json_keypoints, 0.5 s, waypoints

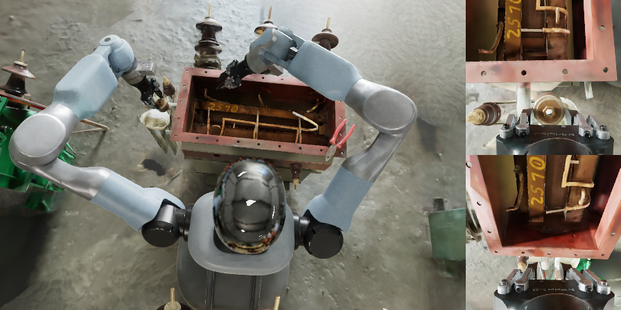R 508 112 806, 1 64 -77, -100 1 0, 32. L 457 339 714, -2 -22 -98, -100 6 0, 48. Camera -42 33 1701, 30 1 -95, 7 -100 2
{"right": {"points": [507.0, 35.6, 897.8, 533.7, 112.0, 805.4, 481.7, 112.6, 805.6]}, "left": {"points": [459.5, 365.5, 831.5, 423.2, 341.3, 714.6, 491.6, 337.2, 714.3]}}

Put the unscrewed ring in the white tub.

{"right": {"points": [507.4, 34.9, 899.2, 534.1, 111.1, 806.7, 482.3, 111.7, 806.7]}, "left": {"points": [438.9, 417.2, 816.3, 424.5, 399.9, 697.8, 450.4, 398.1, 697.7]}}
